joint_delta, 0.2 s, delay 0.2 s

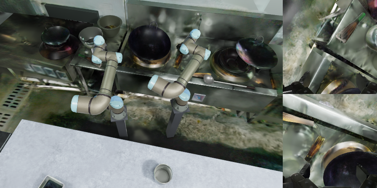R joints 45 -127 112 -95 -71 -40, 369 -359 416, 46 2 -89, 0 100 3, 88. L joints 73 -124 111 -104 -83 65, 387 359 421, 46 -1 -89, 87 17 45, 87. Camera -848 204 1561, 56 -8 -83, -14 -99 0

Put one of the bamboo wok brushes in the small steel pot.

L561694406442517697500
